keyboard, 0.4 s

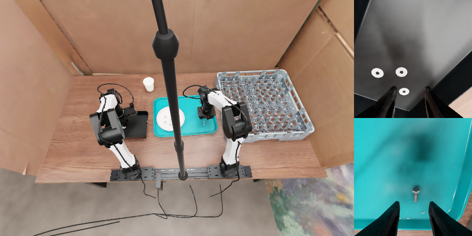R 158 932 515, -1 100 0, 100 1 6, 33. L -344 917 477, 1 100 -6, 56 -5 -83, 31. Camera 989, -1 87 49, 100 2 0

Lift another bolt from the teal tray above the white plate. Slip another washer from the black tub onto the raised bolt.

R> a1 f5 L> a8 f27 w1 i1 e1
